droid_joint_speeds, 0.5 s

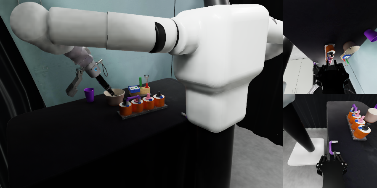R joints 5 80 -48 -98 33 -24 50, 234 -224 48, -4 79 -62, 100 6 1, 29. L joints -116 68 130 -104 137 -9 44, 404 226 169, 20 -53 -82, 98 7 19, 26. Camera -438 532 525, 80 -46 -39, -50 -87 -1

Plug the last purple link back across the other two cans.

[0.01, -0.08, -0.01, 0.00, -0.07, 0.05, -0.04, 0.61, 0.00, 0.00, 0.00, 0.00, 0.00, 0.00, 0.00, 0.62]
